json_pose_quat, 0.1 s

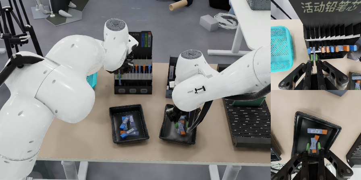R 420 -109 30, 0 0 -100, 16 -99 0, 30. L 645 154 95, 34 1 -94, 2 -100 0, 6. Camera -405 53 968, 74 2 -68, 3 -100 0
{"right": {"position": [0.420, -0.109, 0.030], "rotation": [0.000, 0.997, 0.082, -0.001], "gripper": 0.030}, "left": {"position": [0.645, 0.154, 0.095], "rotation": [0.002, -0.985, -0.012, -0.173], "gripper": 0.006}}

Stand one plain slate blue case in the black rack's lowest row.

{"right": {"position": [0.421, -0.109, 0.027], "rotation": [0.002, 0.997, 0.082, 0.000], "gripper": 0.027}, "left": {"position": [0.646, 0.153, 0.081], "rotation": [0.000, -0.985, -0.011, -0.175], "gripper": 0.000}}
